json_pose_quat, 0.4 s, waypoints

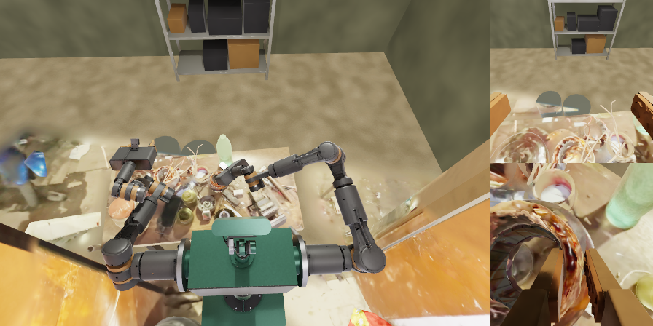R 444 77 168, 40 39 -83, 68 -73 -1, 12. L 458 389 415, 92 -1 -39, -1 -100 0, 72. Camera -169 2 1277, 52 -2 -86, -3 -100 1
{"right": {"position": [0.444, 0.077, 0.168], "rotation": [0.113, -0.891, -0.349, -0.269], "gripper": 0.012}, "left": {"position": [0.458, 0.389, 0.415], "rotation": [0.004, 0.833, -0.003, 0.553], "gripper": 0.072}}

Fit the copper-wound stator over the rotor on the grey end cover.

{"right": {"position": [0.299, 0.057, 0.247], "rotation": [0.140, -0.850, -0.437, -0.260], "gripper": 0.000}}
